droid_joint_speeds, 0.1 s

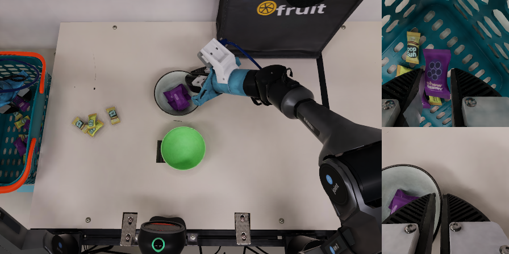R joints 16 114 -66 80 31 -95, 429 -23 202, 39 65 -65, 76 -63 -18, 7. L joints 26 133 -90 6 41 -25, 409 513 71, 12 15 -98, 75 -66 -1, 29. Camera 109 -25 847, 27 1 -96, 0 -100 -1

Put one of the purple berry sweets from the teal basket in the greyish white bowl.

[0.00, 0.00, 0.00, 0.00, 0.00, 0.00, 1.00, -0.02, -0.06, 0.02, 0.01, 0.04, 0.02, 1.00]
